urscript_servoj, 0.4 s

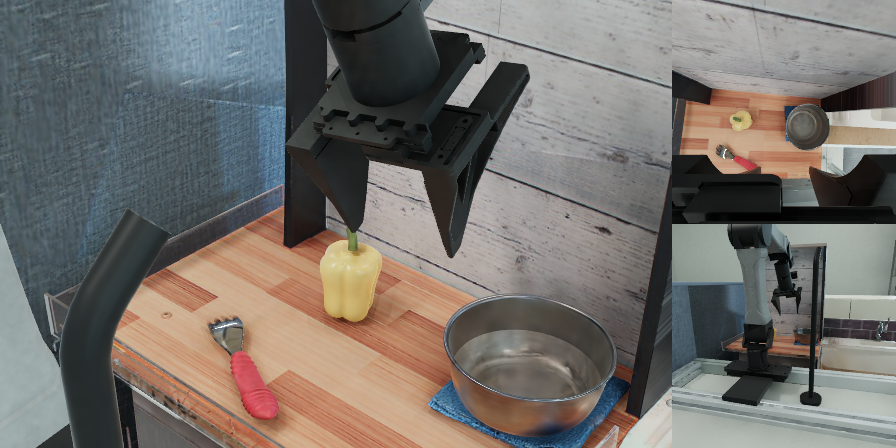R joints -1 83 69 -54 5 -8, 293 -23 151, 39 -9 -92, 8 -99 13, 73. Camera -150 -364 487, 64 57 -51, 67 -75 0
servoj([-0.0133, 1.4404, 1.2125, -0.9398, 0.0803, -0.1313])
rq_move(2)

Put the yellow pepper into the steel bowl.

servoj([-0.0100, 1.4914, 1.1547, -0.9586, 0.1064, -0.1462])
